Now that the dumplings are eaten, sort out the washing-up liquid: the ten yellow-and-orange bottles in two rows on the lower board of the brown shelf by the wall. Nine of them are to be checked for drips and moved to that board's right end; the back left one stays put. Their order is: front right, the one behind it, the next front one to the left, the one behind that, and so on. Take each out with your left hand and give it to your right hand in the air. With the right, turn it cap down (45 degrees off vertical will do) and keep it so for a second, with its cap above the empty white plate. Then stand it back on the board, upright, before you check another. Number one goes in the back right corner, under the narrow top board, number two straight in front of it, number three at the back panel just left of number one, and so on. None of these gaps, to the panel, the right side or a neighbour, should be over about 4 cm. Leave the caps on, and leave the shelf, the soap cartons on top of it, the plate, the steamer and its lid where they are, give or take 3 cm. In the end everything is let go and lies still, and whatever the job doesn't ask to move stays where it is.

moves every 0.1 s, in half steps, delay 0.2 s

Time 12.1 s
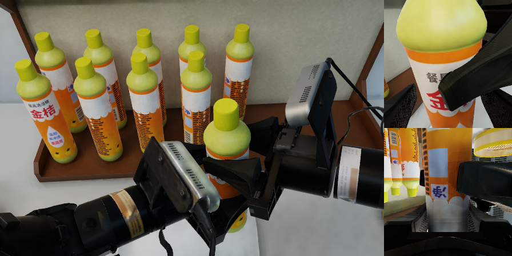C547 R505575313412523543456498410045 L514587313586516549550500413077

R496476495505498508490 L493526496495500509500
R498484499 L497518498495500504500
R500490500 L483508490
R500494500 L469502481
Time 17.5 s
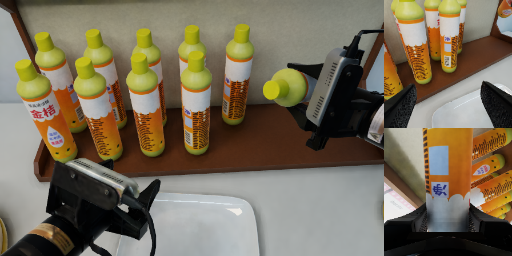C547 R540577350446518582461581456045 L480599323542529586590500456077

R661516567454560617490 L626528586507468500500
R660516560470556603490 L629532585506468501500
R658516556480554591490 L630534583504468500500
R628514563491542560490 L622538588503464502500
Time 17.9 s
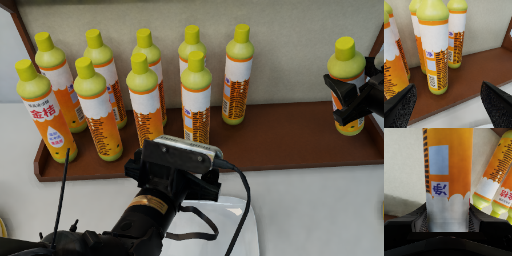C547 R566582362470518594410526466045 L503602338527524593596499472077

R597512571499532537490 L611542591505460503500
R553510582503518518490 L580546588504454505500
R525512590504510509490 L551548585504452505500
R507512589502504504490 L518546570501454505500
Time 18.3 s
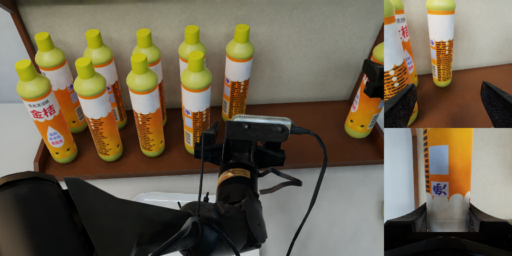C547 R584585373486517598401501486045 L524606355507519598600499493077

R496512584 L498544557500458504500
R488510563 L491536539499468506500
R489506545 L489530526497478505500
R493502524 L490522513497488505500
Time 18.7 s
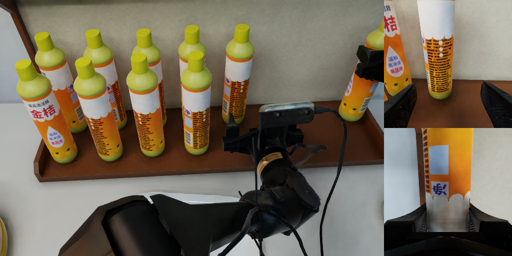C547 R585588388489517598401500489045 L527611366484517597599500516077

R495498511 L494516506498494503500
R498494503 L497514501
R498494503 L500514500
R496492502 L501516498
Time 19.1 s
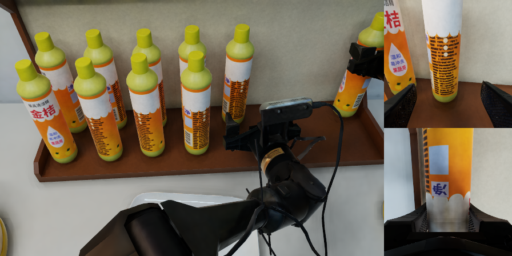C547 R585589390489518598401499489045 L526612368478516596598501522077

R497494501 L499516497
R497494501 L499514497
R497494501 L501508498
R497494501 L501506498
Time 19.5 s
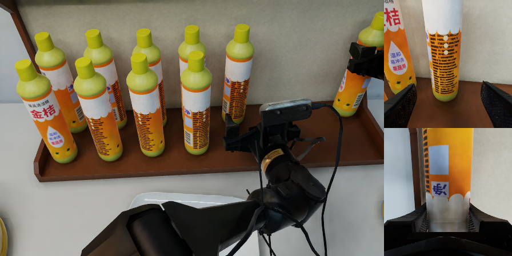C547 R585589390489518598401500489045 L526613368478517596598501522077

R497494501 L501504498
R497496501
hold
hold
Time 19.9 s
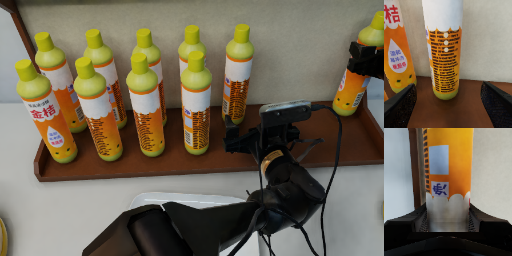C547 R584588390488517598401499488045 L526614368478517596598501522077

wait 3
R502502501 L499500506
R502504501 L495500511
R502514501 L490500536
R502522501 L483498562
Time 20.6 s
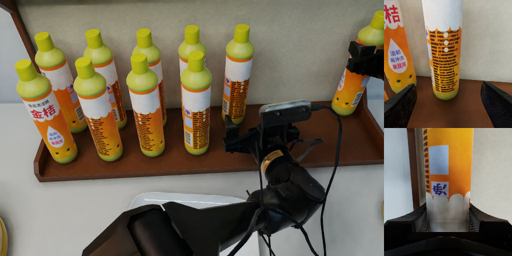C547 R584589391488516598401499488045 L525614368478517596597502522077

R503526499 L480496584
R503532499 L477496591
R504528498497500501490 L486496573
R502522497 L492498551
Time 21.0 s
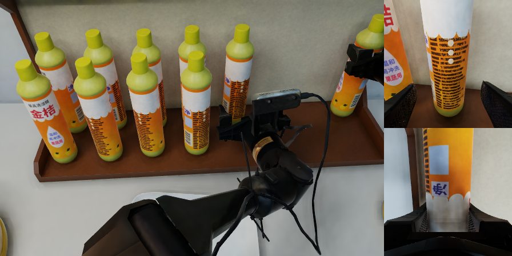C547 R584591391488515598401500488045 L522614379476516596597502524077

R503518495 L502498527
R500518496 L508498510498506499500
R500518496495500501527 L510498503498506499460
R501518494495500501527 L510498503499506497460
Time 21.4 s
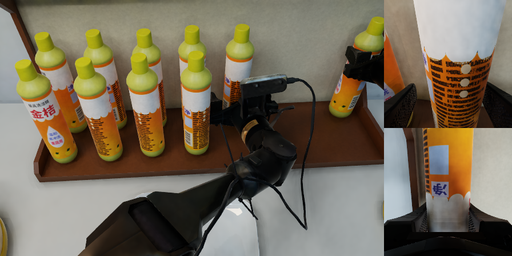C547 R584592392488514598401500488045 L519614386476517596597503524077

R503518495495502501521 L511494502501504498460
R504538493486502501500 L506494501501502498460
R503546495484502500500 L506492501501502498460
R503546495484502500500 L503494502501502498460
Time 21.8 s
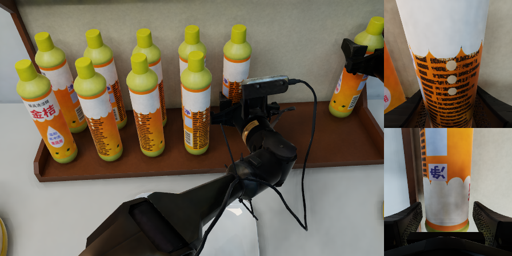C547 R583587392487509599401500487070 L520615386477518596597503522043

R503538495487502499500 L504494500501502498460
R502528497491500499500 L504494500
R501518498 L503482499
R500510500 L500470500
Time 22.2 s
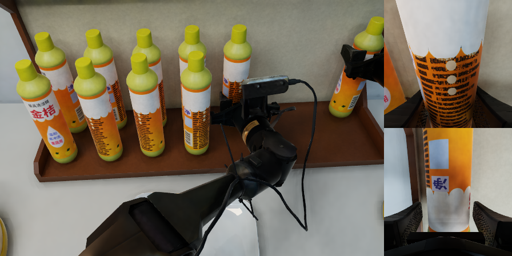C547 R584592391488515598401499488070 L520615386478518596597503522042

R500504500 L502438497
L502404492
R501498494 L506402475
R501496487 L511400460508500498490
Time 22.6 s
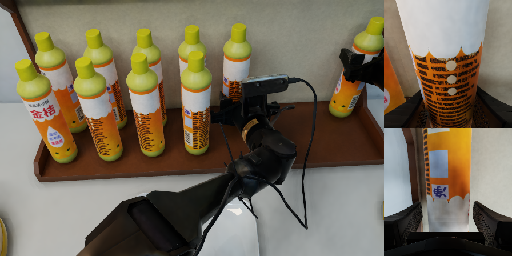C547 R584593391488516598401499488070 L520615386478522595598504522042

R507490458 L518416431511500497490
R511478432 L523432411514498497490
R509464412507500500500 L518444401514508497490
R506456405510498499500 L512446400515516498490
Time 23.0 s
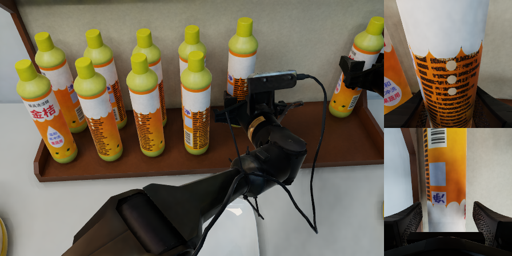C547 R584595383488520597401498488070 L523610374480524595598505520042

R481454409510486499500 L495446404516534496490
R457454413508478498500 L487444406517550492490
R426454406506464501500 L483446405516564489490
R403452397506456501500 L483448405516568489490
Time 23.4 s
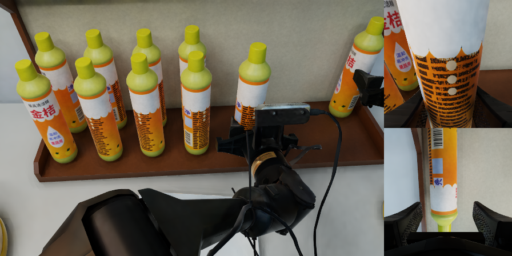C547 R582591369483519597402499483070 L523612358496525597600506503042

R390452389506450501513 L487436413516564489490
R383452384504448500513 L489422421517558487490
R378452381503446502506 L491388434518552485490
R374454379503446502500 L491362438518548485490
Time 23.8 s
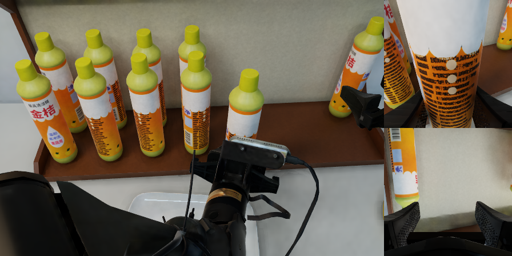C547 R564584349456518588411499455083 L519611339535527589593504462042

R374458377503444502500 L489368437517548484490
R374460377502444501500 L488388432518550483490
R376460376502444501500 L486420419517558484490
R378460374501446503500 L484442406514566485490
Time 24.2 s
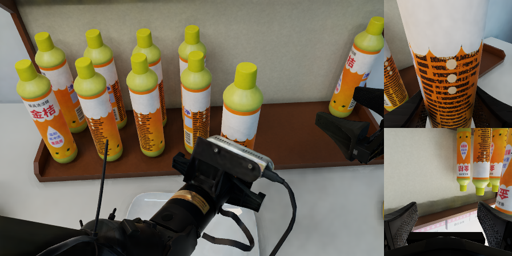C547 R546578332434518573425499433083 L516599329557525578581501441042

R388462383501450503500 L490450409512562484490
R398466391501454503500 L498444419514554481490
R425474419502466501500 L506436448513536478490
R448478443502476501500 L509434470513524478490
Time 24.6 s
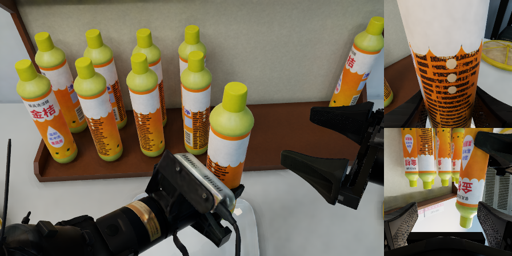C547 R527573313416518551448498415083 L512600315578528556558500418042

R473482472502488501500 L510438487513512478490
R488484488502494501500 L508442495511506478490
R496484500 L508444498511504478490
R497486501 L508444498510502480490
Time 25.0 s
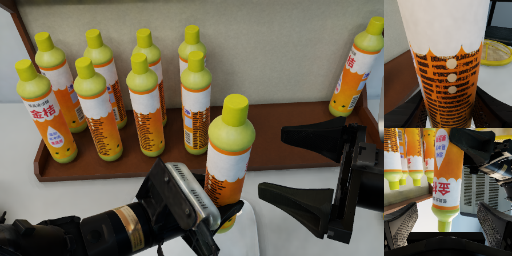C547 R520572305411519542457497410083 L512598312583526549551500414042

R499486502 L508444498511502481490
R499486502 L508446498511502481490
R499488502 L507452500510502483490
R500492500 L506464501508502486490
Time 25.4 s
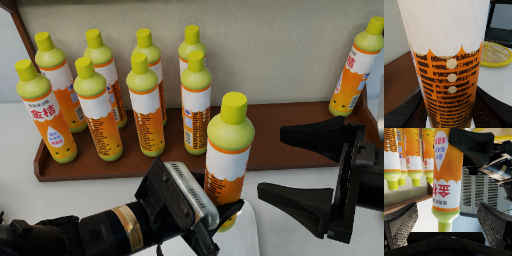C547 R520571306411518541458498410083 L512596312584523549550500414042

R500496500 L504478500505502491490
L502488501
L501494503
L501496503
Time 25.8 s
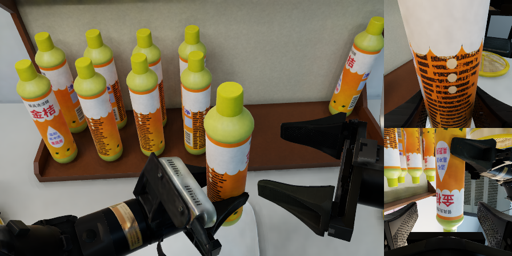C547 R520571306411518542458498409083 L513592311586517548549500413042

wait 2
R493498503
R488498504
R464496518
R444500531
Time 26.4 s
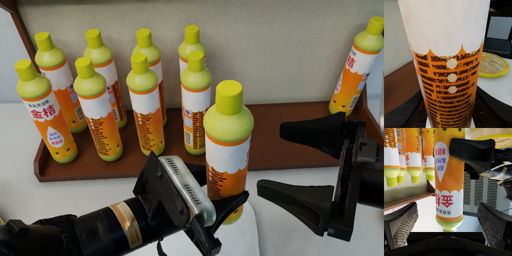C547 R519570305410517541458499409083 L513591312586516549549500413042

R431502540
R427504542
R446506535
R467508524
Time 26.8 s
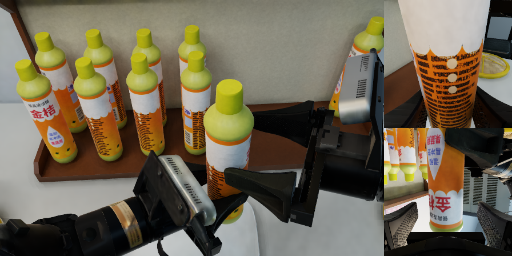C547 R508568310410517540459499409083 L513591312586516549549500413042

R486510515499504497460
R495510509499502497460
R499510506499502497460
R497510505499500497460
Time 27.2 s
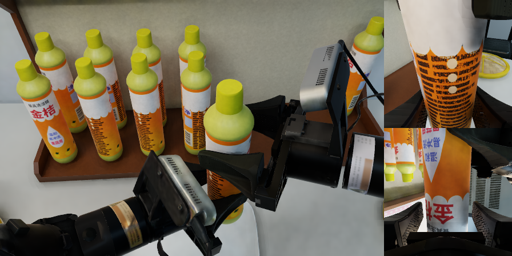C547 R504568312411517542458499409049 L513591312586516549549500413042

R497512505499500497460
R498510503499500497460
R500510504498500499460
R501510503498500499460
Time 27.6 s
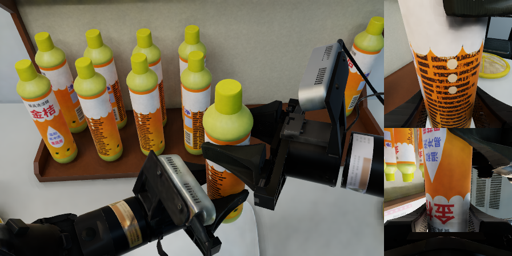C547 R504568312411517541458499409045 L513591312586516549550500413042

R501508503
R502508501
R502506501 L500500500500500500536
R500506500 L500500500500500500536
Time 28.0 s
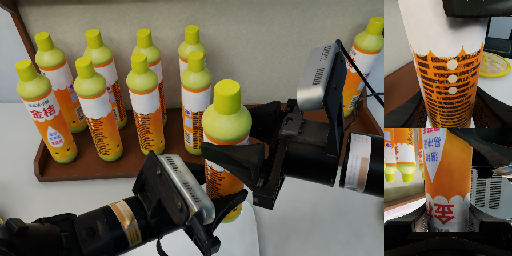C547 R504568313410517541458499409045 L512592312585517549550500413042

R500504500 L500500500500500500529
R499482495 L496526500494498506509
R495458492508498510490 L493544500490496513500
R495456492508496510490 L494542499491498511500
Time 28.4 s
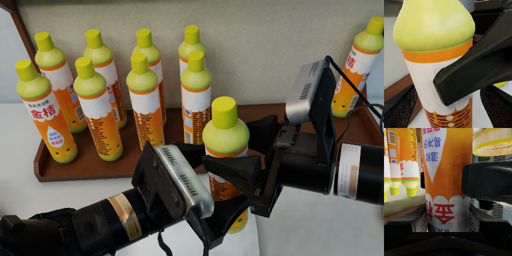C547 R505576314412524542456497410045 L514585312587509549549501413076

R496462495506498509490 L495540497491498511500
R496470495505498508490 L495530497495500509500
R498484496 L495518497497500505500
R498494499 L483506490
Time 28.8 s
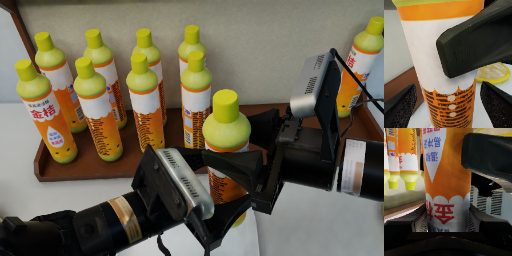C547 R504571313411519542457499410045 L513589312586514549550500413076

L469500481
R500500500503500499490 L443492467
R498500499507498497490 L424480459503498499500
R495498497529494487490 L411484469500488500500
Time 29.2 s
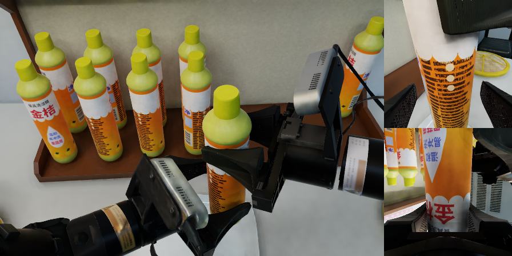C547 R504570313411519542457499410045 L508592310585517550551500414076

R491498495550492476490 L406492485499478502500
R488496493577486462490 L398510518494460506500
R486496492596484453490 L391524541491446511500
R490498497612484446490 L387530555488438512500
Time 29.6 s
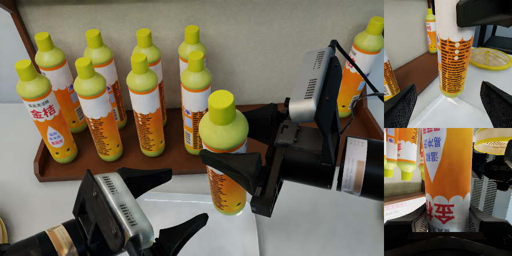C547 R503570312410518541464523410045 L493591307579520559560500420076

R492500498619484443490 L386530560488434512500
R497502501621484443490 L411522547491448506500
R499502502622482441490 L433514534493462503500
R501502503622482441490 L464502518497480501500
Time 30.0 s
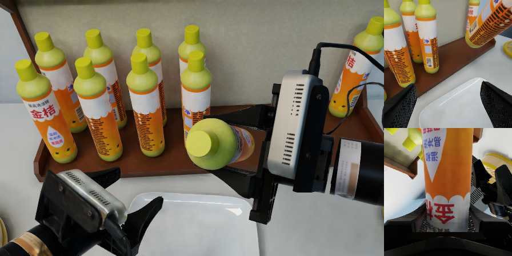C547 R501569310411518541488579440045 L475598316552530580584500445076

R501504503622482441490 L483496508500490500500
R502504501623482439490 L492494505
R502504501624480438490 L495490504
R502504501623480439490 L498490503
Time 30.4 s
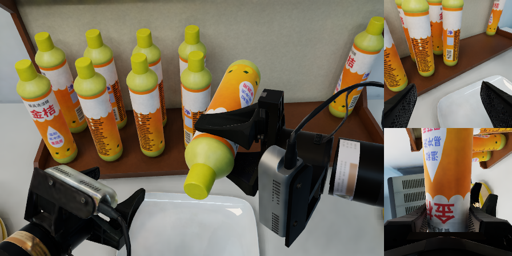C547 R501569311411518542520598502045 L471599318545533583588499453076

R502504501622480441490 L499490502
R503504502607484448490 L499490502
R502504501591486455490 L499492502
R502504501561492469490 L499494502
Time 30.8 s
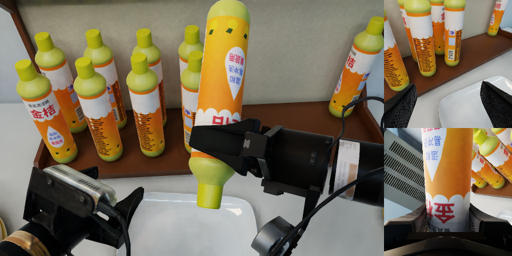C547 R501569311411518542542567561045 L471599318545532584588500453076

R502506501539494479490 L502496501
R503506502520498486490 L502496501
R502506504510500492490
R502506504506500494490
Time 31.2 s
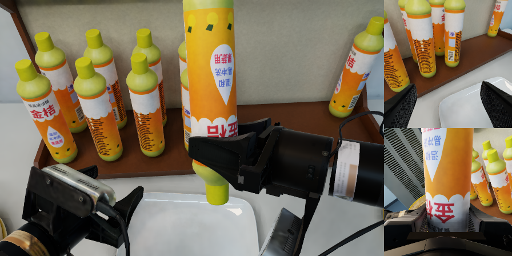C547 R501569311411517542545544578045 L471598318545532584588500453076

R502504504506502494490
R502504504506502494490
R502504504503502495490
hold
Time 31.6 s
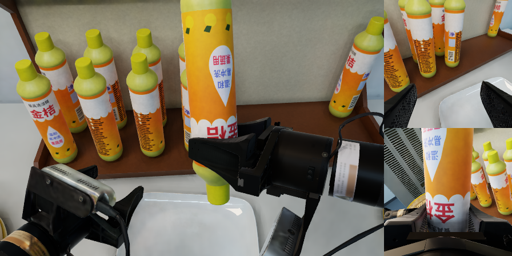C547 R501569311411518542546542578045 L471598318545532584588500453076

hold
hold
hold
hold
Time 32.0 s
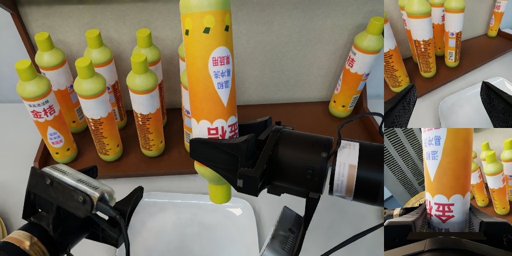C547 R501569311412519543547541578045 L471598318545531584588500453076

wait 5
R500500500496500502490
R502500501492500505490
R511504513473508514490
R518506525453514523490
R542510554426528541490
R563518578406540555490
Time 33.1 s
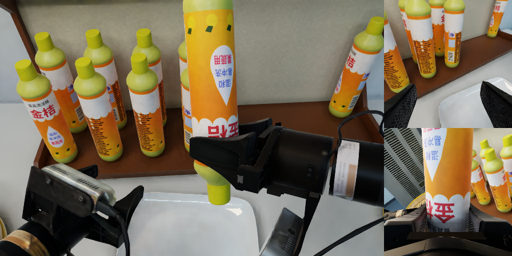C547 R502569312412519544547552571045 L471598318545531584588500453076

R586526597394548567490
R603530607392554575490
R615534603395554581490
R624534596399554586490
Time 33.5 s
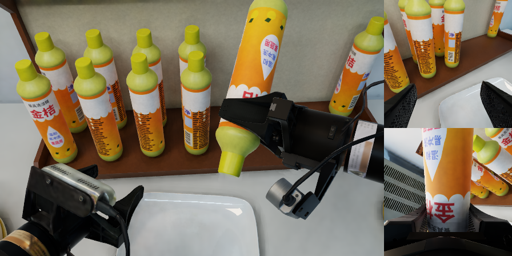C547 R515571327420518557534592519045 L471598318545531584588500453076

R630532586405554595490 L505502503500498500500
R635532578412554599490 L508504507502496501500
R642530567418554605490 L530510528502484501500
R648530561425554609490 L552522546501472498500
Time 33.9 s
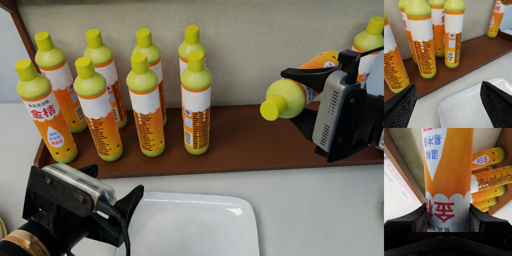C547 R536575342435517574482591463045 L471597318545530584588500453076

R652528550433554614490 L577534573501454498500
R657528542439554615490 L593542589503442499500
R654526535456550604490 L597550594504438500500
R650526530468546591490 L592554591504440500500
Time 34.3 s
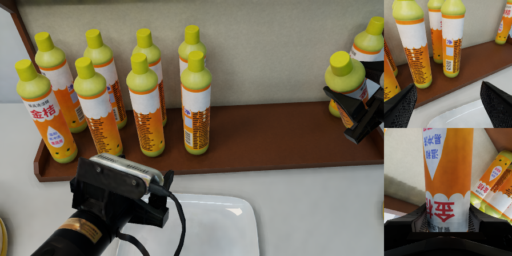C547 R562579352454516587423542452045 L485601329529527592595500470076

R617526538483536562490 L567556571503454502500
R588524548492528540490 L546554556502466504500
R547518561499516521490 L519548535501480503500
R519514565503508511490 L505542522501490503500
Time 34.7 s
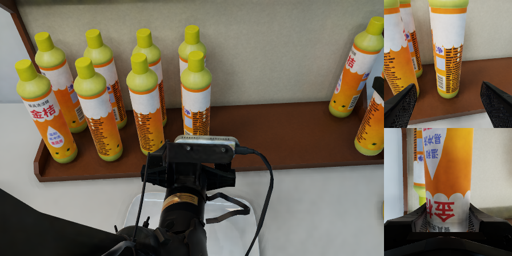C547 R583584359471516594405503470045 L500608343503523597600500497076

R502512558503504507490 L499532509
R495514546 L497524505
R495512527 L499518502
R498510515 L500514500
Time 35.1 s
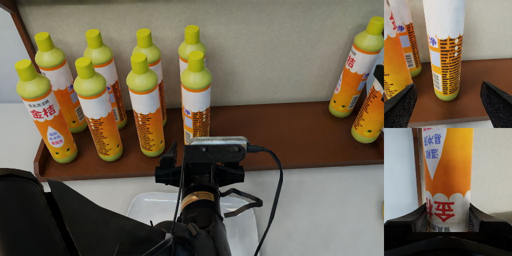C547 R585586369475514596403500474045 L501612346499523597600502501076

R500506504 L500512500
R499504502 L498512499
L498512499
L498510499
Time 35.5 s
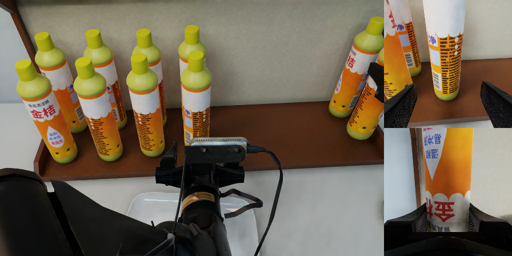C547 R585587371475514596403499475045 L501612346499522597600501501076

L497508501
L497506501
hold
hold
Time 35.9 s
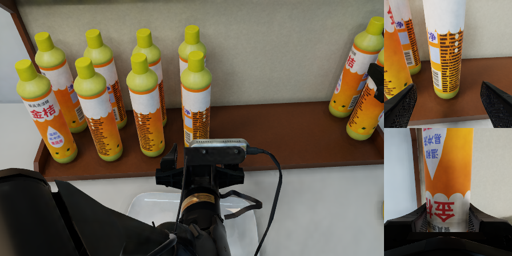C547 R585587371475514596403499475045 L501613346499523597600501501076

hold
hold
hold
hold
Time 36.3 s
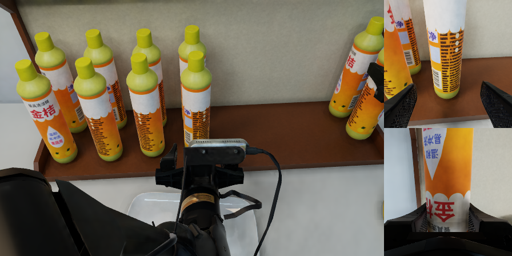C547 R585587371475513596403499475045 L501613346499523597600501501076

hold
R501504498 L500502504
R501506498 L498502511
R501516498 L499502537
R504524498 L500500561
R504530498 L504500582
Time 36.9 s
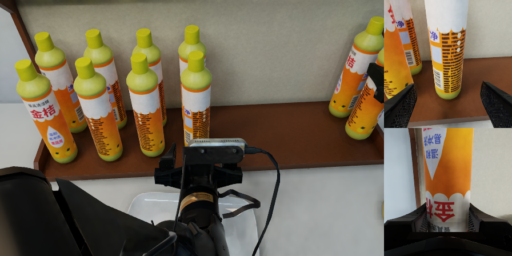C547 R585587371475513596403499474045 L500614348498523597600502502076

R504532498497500501490 L504500589
R504522498 L506500571
R501512498 L507500551
R504514498 L509498527
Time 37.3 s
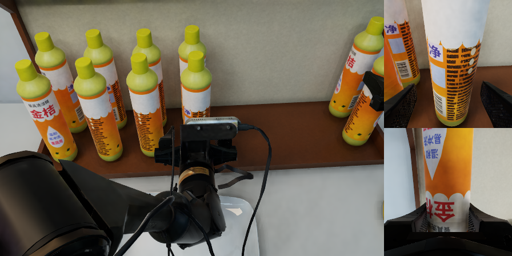C547 R584591371474513596404498474045 L499614362497523597600501503076

R504512498 L511498513
R504512498496500500527 L511496505500502500460
R504512498496500500527 L510496503500502500460
R504514498496502500522 L508496502500502500460
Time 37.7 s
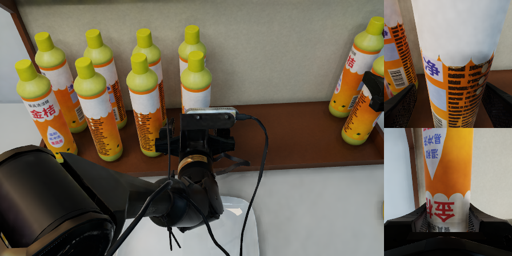C547 R584590371473511596404499473058 L499615364498523597600501502054

R508526498491502499500 L505496503500502500460
R508530498489504498500 L503498502500502500460
R507530497489502498500 L503498502500500500460
R507528497489502498500 L503498502501500498460
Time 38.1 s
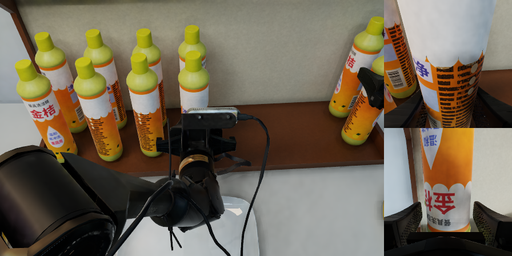C547 R584589371473509596404499473071 L499614365498523597600502502042

R504522498492502498500 L503498502501500498460
R503516490 L503488499
R502510485 L501480498
R509498459 L501456494
